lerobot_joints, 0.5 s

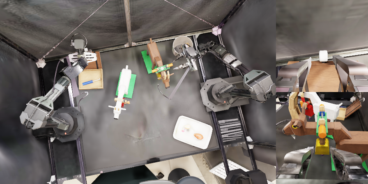R joints -70 -16 47 68 66 -112, 192 -206 208, -13 86 -49, 99 15 -1, 33. L joints 53 -2 34 42 26 -62, 390 273 139, 63 -8 -77, -14 -99 -1, 41. Camera -89 61 1346, 15 -4 -99, -19 -98 1
{"right_j1.pos": -69.7, "right_j2.pos": -15.9, "right_j3.pos": 46.6, "right_j4.pos": 68.1, "right_j5.pos": 66.4, "right_j6.pos": -112.0, "right_grip.pos": 47, "left_j1.pos": 53.3, "left_j2.pos": -2.1, "left_j3.pos": 34.4, "left_j4.pos": 42.2, "left_j5.pos": 26.2, "left_j6.pos": -62.4, "left_grip.pos": 57}

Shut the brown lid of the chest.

{"right_j1.pos": -69.7, "right_j2.pos": -15.9, "right_j3.pos": 46.6, "right_j4.pos": 68.1, "right_j5.pos": 66.4, "right_j6.pos": -112.0, "right_grip.pos": 48, "left_j1.pos": 53.2, "left_j2.pos": -2.0, "left_j3.pos": 33.6, "left_j4.pos": 42.1, "left_j5.pos": 26.4, "left_j6.pos": -62.3, "left_grip.pos": 6}
